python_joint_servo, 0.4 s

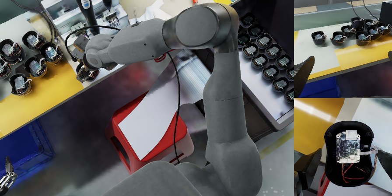R joints 58 70 -114 92 147 -26 18, 584 -70 44, 32 15 -94, 41 -91 0, 81. L joints 99 -63 -72 -133 -40 31 27, 419 337 175, 93 -26 -28, -26 -96 1, 100. Camera 73 -15 1089, 26 -17 -95, -55 -84 0
right.servo_j([1.017, 1.217, -1.992, 1.599, 2.565, -0.454, 0.316])
right.gripper.move(0.081)
left.servo_j([1.725, -1.098, -1.256, -2.319, -0.696, 0.550, 0.464])
left.gripper.move(0.100)

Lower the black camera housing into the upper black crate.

right.servo_j([0.991, 1.224, -1.997, 1.593, 2.554, -0.432, 0.316])
